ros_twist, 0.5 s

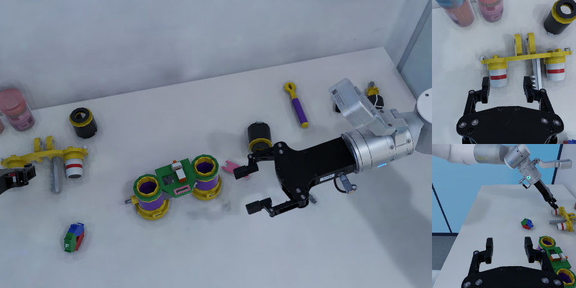R 457 -108 219, -7 98 -17, 100 8 0, 46. L 646 262 76, 67 -7 -74, -12 -99 -1, 47. Camera 205 -3 744, 53 -12 -84, -21 -98 0

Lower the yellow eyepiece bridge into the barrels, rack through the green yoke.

right_twist: {linear: {x: 0.001, y: 0.000, z: -0.001}, angular: {x: -0.01, y: 0.00, z: 0.00}}
right_gripper: {position: 0.046}
left_twist: {linear: {x: 0.013, y: 0.015, z: -0.022}, angular: {x: -0.01, y: -0.01, z: 0.11}}
left_gripper: {position: 0.048}
